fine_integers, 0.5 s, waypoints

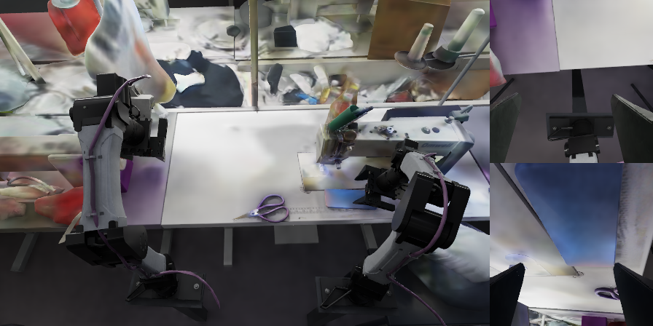R 313 -331 56, 13 18 -98, -97 22 -10, 86. L 271 318 296, 44 -1 -90, -3 -100 0, 87. Camera -162 23 889, 57 4 -82, 4 -100 -2
31307,-33088,5596,-18414,22710,769,8631,27121,31768,29589,30523,-392,7075,8700

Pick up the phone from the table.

30408,-32344,1275,-18542,23088,1848,8684,27127,31766,29602,30519,-393,7085,8700
